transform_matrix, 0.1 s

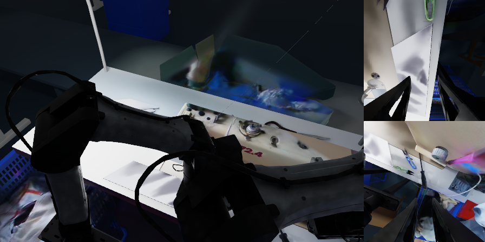R 184 -340 186, 18 9 -98, 42 -91 -1, 30. L 198 -73 63, 1 -3 -100, -100 -6 -1, 54. Camera -126 -177 701, 65 29 -71, 41 -91 0
right matrix: 0.888 0.424 0.179 0.184 0.414 -0.906 0.091 -0.340 0.201 -0.007 -0.980 0.186; gripper: 0.030
left matrix: 0.064 -0.998 0.009 0.198 -0.998 -0.064 -0.027 -0.073 0.028 -0.007 -1.000 0.063; gripper: 0.054

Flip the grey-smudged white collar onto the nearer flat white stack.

right matrix: 0.889 0.421 0.178 0.184 0.411 -0.907 0.093 -0.340 0.201 -0.010 -0.980 0.185
left matrix: 0.012 -1.000 -0.008 0.193 -1.000 -0.012 0.009 -0.071 -0.009 0.008 -1.000 0.049; gripper: 0.053
